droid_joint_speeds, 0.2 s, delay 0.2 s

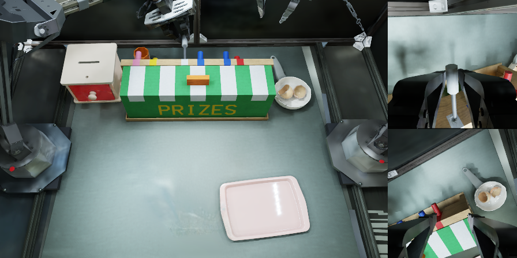R joints -48 9 -15 0 94 69, 299 -193 242, 1 1 -100, -45 -89 -1, 45. L joints 47 29 -17 -22 61 -34, 343 40 121, -3 -43 -90, -4 -90 43, 15. Camera -289 26 770, 44 -1 -90, -2 -100 1

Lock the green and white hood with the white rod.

[0.00, 0.00, 0.00, 0.00, 0.00, 0.00, 0.29, -0.02, -0.05, 0.09, -0.02, -0.04, -0.05, 1.00]
